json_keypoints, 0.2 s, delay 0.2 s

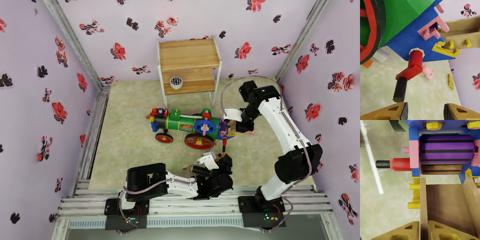R 290 -206 201, 1 18 -98, 98 -17 -2, 5. L 189 -136 134, 90 -38 -20, -10 -64 76, 31. Camera -129 44 961, 53 1 -85, -1 -100 -2
{"right": {"points": [289.2, -227.6, 318.8, 277.7, -204.1, 201.0, 302.7, -208.6, 200.4]}, "left": {"points": [81.2, -90.1, 158.4, 186.7, -152.4, 153.6, 191.9, -120.1, 115.1]}}

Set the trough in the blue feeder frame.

{"right": {"points": [287.7, -228.7, 314.3, 279.8, -205.4, 196.4, 299.5, -208.9, 196.1]}, "left": {"points": [81.1, -90.0, 158.5, 186.5, -152.4, 153.5, 191.8, -120.2, 115.3]}}
